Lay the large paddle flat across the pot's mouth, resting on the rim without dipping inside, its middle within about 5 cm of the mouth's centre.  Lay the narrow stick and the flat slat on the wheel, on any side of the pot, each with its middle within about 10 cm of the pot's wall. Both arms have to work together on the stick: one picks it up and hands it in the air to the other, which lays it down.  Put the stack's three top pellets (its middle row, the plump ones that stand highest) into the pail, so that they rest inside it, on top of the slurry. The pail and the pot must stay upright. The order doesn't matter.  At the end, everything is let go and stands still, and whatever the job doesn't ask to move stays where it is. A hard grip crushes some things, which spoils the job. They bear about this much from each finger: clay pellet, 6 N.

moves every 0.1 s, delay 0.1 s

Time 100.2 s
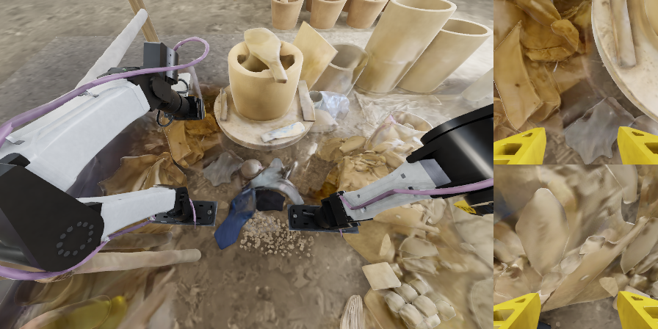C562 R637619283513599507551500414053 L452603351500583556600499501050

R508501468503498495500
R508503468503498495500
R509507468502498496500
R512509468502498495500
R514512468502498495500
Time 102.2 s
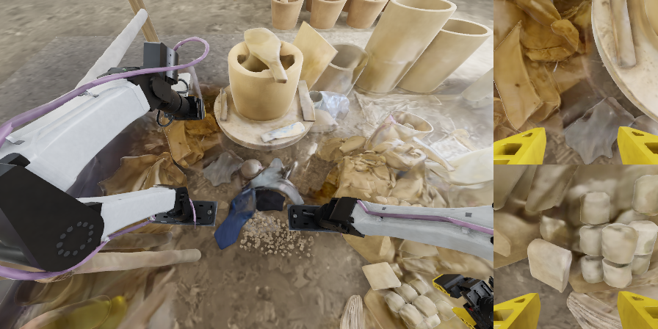C562 R631646221499600506541506409053 L452603351500583556600499501050

R517515469496499496500
R519513475496499496500
R520513480495499495500
R518513485496499496500
R517511488496500496500
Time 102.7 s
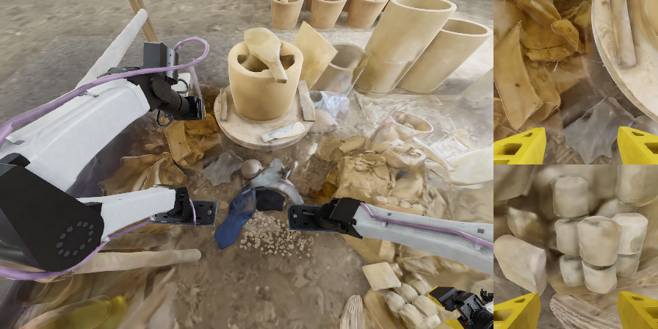C562 R631654214496600504541505409053 L452603351500583556600499501050

R516510489497500496500
R517508488496500495500
R518508488496500495500
R518509489497500495500
R517509490497500495500
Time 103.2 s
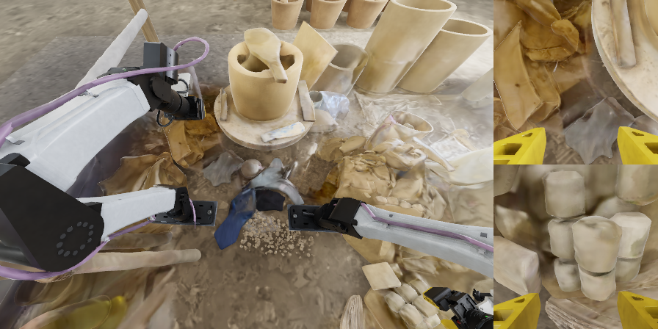C562 R630658213494600502541505409053 L452603351500583556600499501050

R517505490497500495500
R518502490497500494500
R518500491497500494500
R518500492498500494500
R517500492498500495500
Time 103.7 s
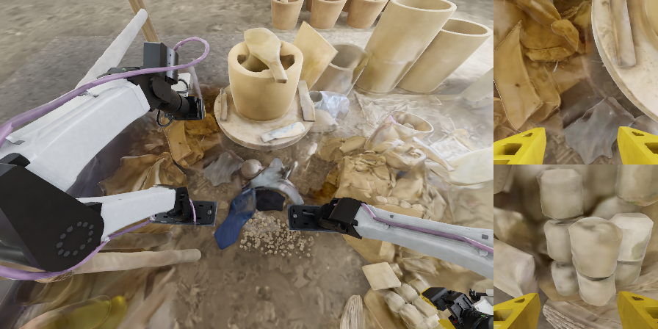C562 R630659212494600502541504409053 L452603351500583556600499501050

R517500492498500495500
R515500493498500495500
R510500496499500496500
R506500499
R504500500
